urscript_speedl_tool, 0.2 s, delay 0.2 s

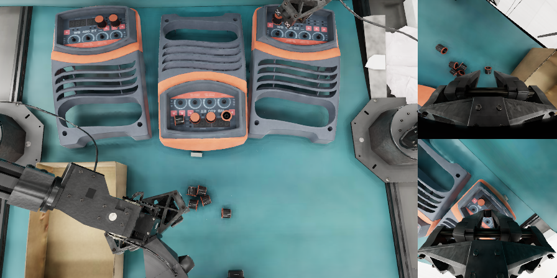R 201 566 406, -14 98 16, 75 0 66, 18. L -100 625 -52, 8 99 -11, -86 1 -52, 34. Camera 675, 1 98 20, 100 -1 0

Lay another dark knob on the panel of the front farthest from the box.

speedl(in_tool([-0.003, 0.000, 0.016, 0.00, 0.00, 0.00]), a=5) # right
rq_move(240) # right
speedl(in_tool([-0.003, -0.002, 0.027, -0.01, 0.01, -0.01]), a=5) # left
rq_move(113) # left
